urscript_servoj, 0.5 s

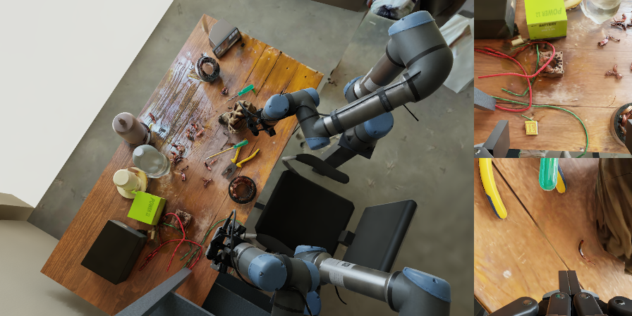R joints -45 -89 -123 -54 84 -10, 424 -191 120, 12 -3 -99, 80 -59 11, 1. L joints -77 -54 -111 -76 84 11, 371 307 425, 49 0 -87, 0 -100 0, 88. Camera 326 250 1440, 10 -20 -98, -90 -44 -1
servoj([-0.7862, -1.5535, -2.1543, -0.9446, 1.4672, -0.1662]) # right
rq_move(251) # right
servoj([-1.3381, -0.9502, -1.9324, -1.3306, 1.4626, 0.1872]) # left
rq_move(0) # left

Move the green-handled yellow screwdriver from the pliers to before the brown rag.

servoj([-0.6899, -1.7761, -1.9605, -0.9672, 1.3672, -0.0166]) # right
rq_move(150) # right
